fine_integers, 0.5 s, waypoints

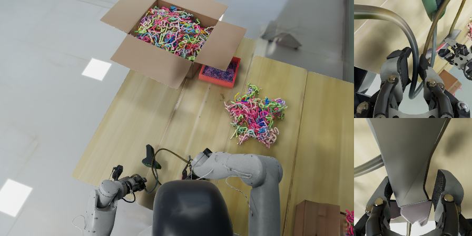R 398 -88 54, 11 6 -99, -65 -75 -12, 60. L 334 180 130, 39 -53 -75, 55 -52 65, 10. Camera 72 23 1318, 46 0 -89, 2 -100 1
39811,-8764,5443,-28477,10723,-1320,6014,33429,18046,13021,22545,9157,2312,1050

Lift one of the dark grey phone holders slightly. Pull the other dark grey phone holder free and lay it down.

41881,-4886,7287,-28272,13144,-3592,1944,33456,15101,13053,24129,7048,1267,0
